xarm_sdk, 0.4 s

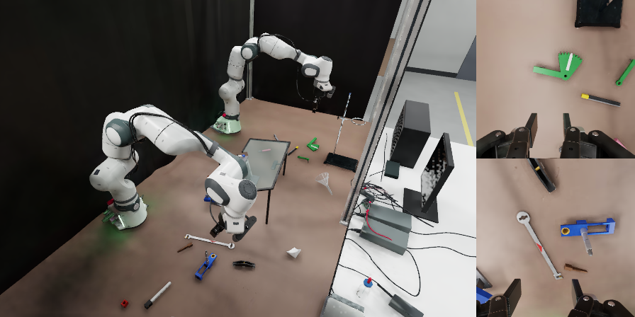R 528 -495 205, -42 9 -90, -15 -99 -3, 62. L 597 636 284, -5 1 -100, 4 -100 -1, 34. Camera 954 -1103 1122, -39 70 -60, 88 48 0
right.set_servo_cartesian([527.7, -495.2, 204.7, -178.2, 25.1, -7.6])
right.set_gripper_position(597)
left.set_servo_cartesian([596.8, 636.0, 283.5, -179.2, 2.8, 2.1])
left.set_gripper_position(326)

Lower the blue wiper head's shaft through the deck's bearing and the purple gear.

right.set_servo_cartesian([547.1, -551.8, 173.1, -179.9, 29.1, -3.8])
right.set_gripper_position(595)
left.set_servo_cartesian([596.9, 636.0, 283.4, -179.3, 2.8, 2.1])
left.set_gripper_position(321)
